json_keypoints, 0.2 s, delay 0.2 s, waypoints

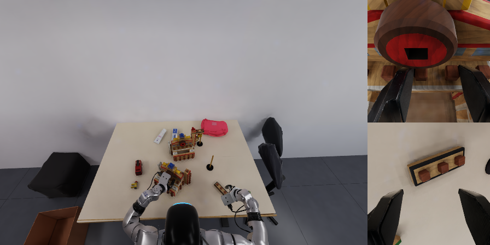R 254 -281 74, 37 23 -90, 79 43 44, 56. L 322 76 94, 74 -44 -51, -51 -86 0, 45. Camera -61 -8 1004, 70 1 -72, 2 -100 1
{"right": {"points": [209.6, -307.8, 182.2, 224.5, -297.2, 57.7, 284.4, -264.2, 90.8]}, "left": {"points": [233.2, 128.3, 154.8, 305.7, 47.6, 93.9, 338.9, 103.9, 93.9]}}

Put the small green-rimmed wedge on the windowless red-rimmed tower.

{"right": {"points": [192.3, -335.4, 188.9, 221.6, -362.1, 69.3, 274.1, -312.7, 95.8]}, "left": {"points": [233.9, 127.7, 155.2, 317.9, 67.1, 93.8, 328.0, 84.4, 93.7]}}
